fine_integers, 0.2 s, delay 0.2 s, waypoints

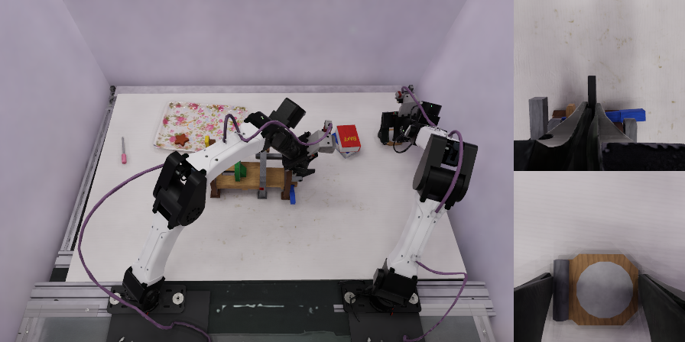R 546 -450 21, 76 10 -64, 13 -99 0, 78. L 335 -120 123, -3 -70 -71, -100 3 1, 7. Camera -189 24 952, 53 -1 -85, 0 -100 0
54601,-44986,2073,-27942,-1821,-13085,7752,33482,-12018,12286,17340,-17791,7010,659

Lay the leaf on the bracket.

54558,-44978,2066,-27931,-1816,-13050,3670,33381,-12030,11464,17402,-17744,7021,0
